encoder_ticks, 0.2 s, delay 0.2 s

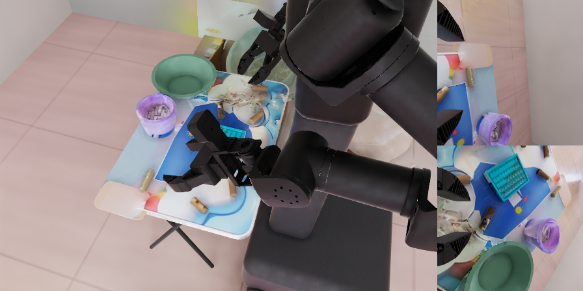R joints 52 -28 -3 -134 11 25 36, 209 -194 112, 45 49 -75, 77 -63 5, 48. L joints 57 12 3 -143 7 25 -2, 275 216 182, 82 -15 -55, -17 -99 1, 94. Camera 23 671 892, 19 -59 -79, -95 -30 0
2640,1724,2018,522,2170,2334,2455,48,2692,2181,2079,423,2125,2333,2027,94

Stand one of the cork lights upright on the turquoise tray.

2627,1658,2126,600,2230,2245,2472,46,2692,2181,2079,423,2125,2333,2027,94
